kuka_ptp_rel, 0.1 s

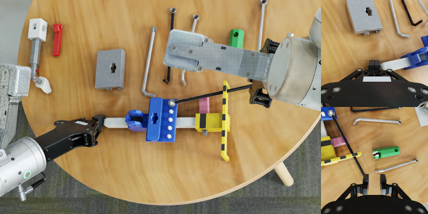R joints 84 35 -110 -74 46 24 23, 556 -135 77, 37 34 -86, 92 -26 30, 17. L joints -30 42 59 -87 -77 21 17, 495 135 16, 58 -37 -73, -23 -93 28, 0. Camera 309 -208 715, 28 31 -91, 10 -95 -29

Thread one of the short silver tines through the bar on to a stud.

R: PTP_REL {A1 -0.58, A2 -0.88, A3 1.43, A4 0.23, A5 2.84, A6 4.03, A7 -2.25}
R: GRIP(18.3)
